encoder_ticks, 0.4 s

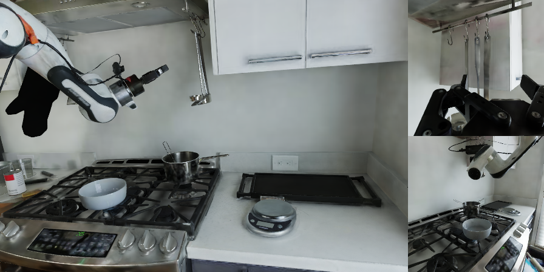R joints 33 17 -6 -105 -125 98 -49, 741 155 570, 75 -51 42, -57 -82 1, 89. Camera 5 -628 545, 74 63 -23, 63 -77 -8
2428,2244,1976,856,631,3168,1487,89

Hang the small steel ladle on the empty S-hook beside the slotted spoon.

2438,2210,1983,807,651,3140,1490,89
